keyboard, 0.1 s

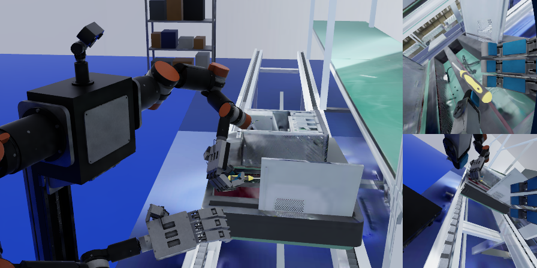R -51 712 1168, 2 62 78, -96 -20 19, 123, tips -101 -39 148, -152 -185 136, -124 -203 134, -94 -219 132. L 139 802 1653, 85 50 17, 1 30 -95, 14, tips -100 70 133, -89 99 125, -60 108 117, -32 119 107. Base. Head 26 43. Camera 935, 0 34 94, 100 0 0

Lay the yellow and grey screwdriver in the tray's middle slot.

R> z2 L> s1 x1
